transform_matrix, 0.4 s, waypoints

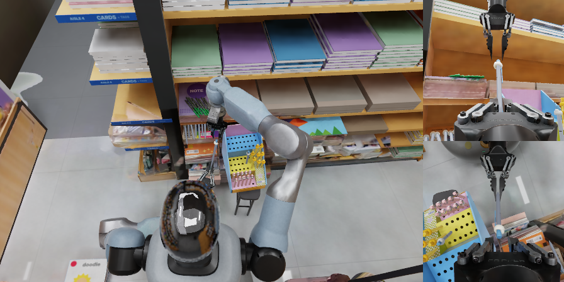R 535 -52 298, -4 1 -100, 25 97 0, 25. L 461 -35 193, 93 -24 28, -25 -97 0, 9. Camera -141 -49 1286, 55 2 -83, 4 -100 0
right matrix: -0.969 0.246 -0.037 0.535 0.245 0.969 0.010 -0.052 0.038 0.000 -0.999 0.298; gripper: 0.025
left matrix: -0.271 -0.245 0.931 0.461 0.067 -0.969 -0.236 -0.035 0.960 -0.001 0.279 0.193; gripper: 0.009

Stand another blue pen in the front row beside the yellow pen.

right matrix: -0.968 0.249 -0.033 0.535 0.248 0.969 0.009 -0.054 0.035 0.001 -0.999 0.290; gripper: 0.000
left matrix: -0.271 -0.247 0.931 0.461 0.068 -0.969 -0.237 -0.035 0.960 -0.001 0.279 0.193; gripper: 0.000
